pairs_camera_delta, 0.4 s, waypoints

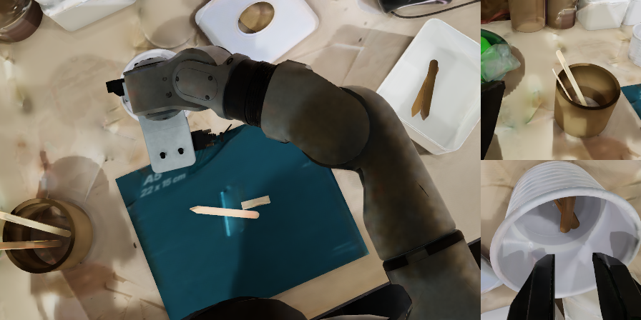R -102 -83 792, -13 -7 99, -97 21 -11, 20. L -275 198 676, -8 -93 35, 99 -12 -9, 82. Camera 856, -7 -11 -99

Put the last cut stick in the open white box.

R: position x=-2 y=+5 z=-13 rotation rx=-0.2 ry=+0.0 rz=-0.3 grip=+1 | L: position x=+0 y=+0 z=+0 rotation rx=+0.1 ry=+0.0 rz=+0.1
